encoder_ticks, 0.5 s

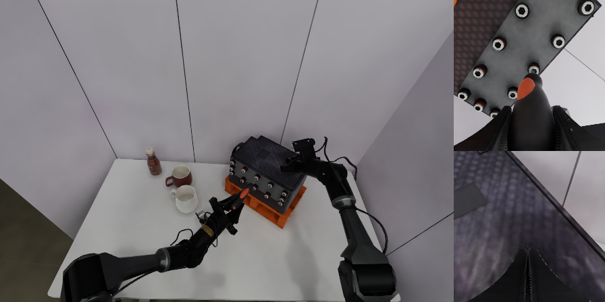R joints 5 99 -98 17 45 -24, 492 -209 265, 71 30 -64, 39 -92 -1, 0. L joints -54 90 -46 -25 -46 -109, 325 -23 234, 80 -60 4, 35 52 78, 32. Camera -66 8 901, 68 2 -74, 6 -100 3
2102,3178,933,2240,2565,1772,0,1439,3067,1530,1769,1526,807,32

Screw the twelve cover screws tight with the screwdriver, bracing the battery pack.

2101,3185,930,2239,2579,1768,0,1438,3065,1523,1759,1530,807,0
